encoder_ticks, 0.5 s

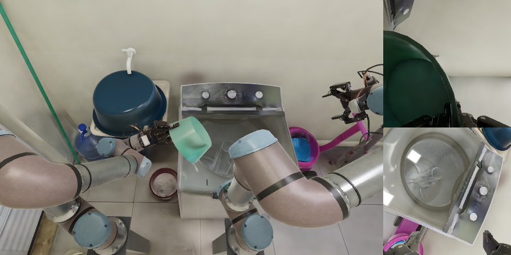R joints 25 -94 84 -77 -60 -6, 428 -591 1309, 43 25 -87, 75 43 50, 88. L joints 59 -85 138 -81 130 -133, 405 10 1176, 24 -90 36, 31 42 85, 9. Camera -92 -37 1941, 54 -2 -84, 1 -100 3
2332,981,3008,1175,1365,1985,88,2720,1077,3622,1123,3528,536,9

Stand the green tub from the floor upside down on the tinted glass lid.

2332,981,3008,1175,1365,1985,88,2490,1188,3549,1049,3421,868,0
